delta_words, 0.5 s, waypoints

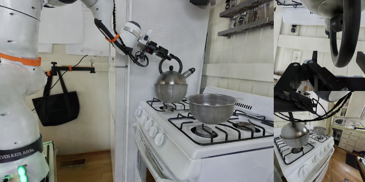R 210 -67 844, 90 42 -11, 7 11 99, 70. Camera 232, 1 17 99, 100 -3 0

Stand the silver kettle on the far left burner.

R right 4 away 2 tipaway 1 cw 1 close 1
